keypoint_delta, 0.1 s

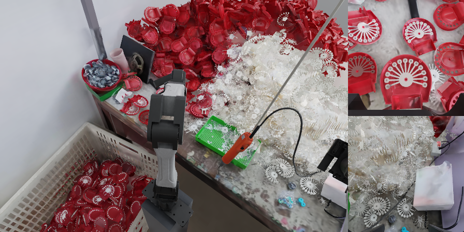R 497 643 297, 44 69 58, 80 0 -60, 74. L -2 797 668, -20 84 51, 87 -9 49, 48. Camera 1302, 0 78 63, 100 0 0

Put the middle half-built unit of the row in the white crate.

R500500500 L501495500490498499508497509
